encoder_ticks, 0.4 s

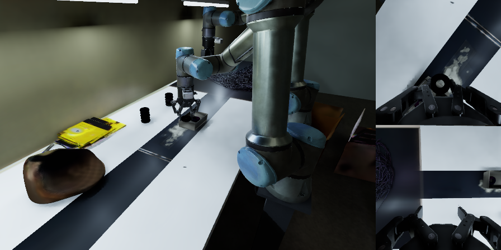R joints 69 -79 93 -104 -90 -20, 570 -342 232, 0 0 -100, 1 100 0, 87. L joints 57 -78 117 -129 -91 21, 482 102 78, 0 0 -100, 80 60 0, 50. Camera 67 858 536, 41 -76 -50, -88 -47 0
2831,1144,3104,862,1020,1817,87,2698,1155,3377,586,1017,2284,50

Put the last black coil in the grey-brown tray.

2831,1144,3104,862,1020,1817,88,2636,1208,3330,581,1017,2299,30
